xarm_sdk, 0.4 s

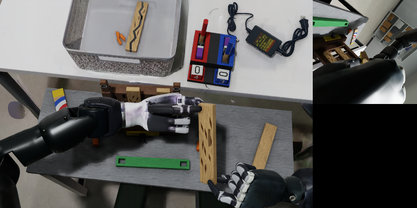R 267 -53 158, 16 89 -43, -54 45 71, 13, tips -29 91 165, -31 130 175, -32 98 117, -51 101 113, -69 103 108. L 394 -24 234, -24 -80 55, 50 -59 -63, 11, tips -12 103 166, -14 136 176, 0 104 118, 20 108 119, 38 109 119. Camera 150 50 875, 36 3 -93, 8 -100 0
right.set_servo_cartesian([267.2, -53.0, 158.4, 121.3, 33.2, -171.9])
right.set_gripper_position(112)
right.move_thumb(-28.9, 90.6, 165.5)
right.move_index(-30.9, 129.8, 174.6)
right.move_middle(-32.5, 97.8, 116.8)
right.move_ring(-51.2, 100.5, 112.9)
right.move_little(-68.8, 102.9, 107.6)
left.set_servo_cartesian([394.2, -24.4, 233.8, -48.8, 32.9, -171.6])
left.set_gripper_position(97)
left.move_thumb(-12.1, 102.6, 166.5)
left.move_index(-13.9, 136.3, 176.1)
left.move_middle(0.2, 104.3, 117.6)
left.move_ring(19.8, 107.6, 119.2)
left.move_little(37.6, 109.4, 119.4)

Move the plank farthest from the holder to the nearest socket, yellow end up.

right.set_servo_cartesian([268.0, -52.3, 157.8, 121.3, 33.2, -172.0])
right.set_gripper_position(0)
left.set_servo_cartesian([394.9, -24.2, 234.0, -48.5, 32.9, -171.4])
left.set_gripper_position(0)
left.move_thumb(-12.2, 102.6, 166.5)
left.move_index(-13.9, 135.9, 175.9)
